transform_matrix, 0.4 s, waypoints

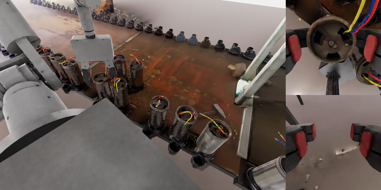R 486 -427 -223, 75 -3 -66, -3 -100 2, 106. L 360 639 135, -2 0 -100, 76 -64 -2, 90. Base. Head 46 48. Camera 120 44 698, 46 48 -74, 72 -69 0
right matrix: 0.659 -0.029 0.752 0.486 -0.004 -0.999 -0.035 -0.427 0.752 0.020 -0.658 -0.223; gripper: 0.106
left matrix: 0.645 0.764 -0.020 0.360 0.764 -0.645 0.001 0.639 -0.012 -0.016 -1.000 0.135; gripper: 0.090
base: 0.000 0.000 0.000
head: 0.801 0.836

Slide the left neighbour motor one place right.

right matrix: 0.659 -0.029 0.752 0.486 -0.003 -0.999 -0.036 -0.427 0.752 0.022 -0.659 -0.224
left matrix: 0.642 0.766 -0.016 0.360 0.766 -0.642 -0.002 0.640 -0.012 -0.011 -1.000 0.136; gripper: 0.106
